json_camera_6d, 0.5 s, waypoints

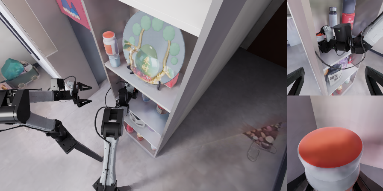R -69 -66 1058, 37 -65 67, 92 33 -19, 54. L -338 -9 875, 96 -6 26, 19 82 -53, 98. Camera 921, 0 -53 -85
{"right": {"position": [-0.069, -0.066, 1.058], "rotation": [0.104, -0.688, -0.718, 0.925, 0.333, -0.185], "gripper": 0.054}, "left": {"position": [-0.338, -0.009, 0.875], "rotation": [0.188, -0.563, -0.805, 0.193, 0.825, -0.532], "gripper": 0.098}}

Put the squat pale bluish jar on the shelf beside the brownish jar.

{"right": {"position": [-0.060, -0.051, 1.074], "rotation": [0.104, -0.713, -0.694, 0.925, 0.326, -0.197], "gripper": 0.043}, "left": {"position": [-0.338, -0.009, 0.875], "rotation": [0.188, -0.562, -0.806, 0.192, 0.825, -0.531], "gripper": 0.098}}
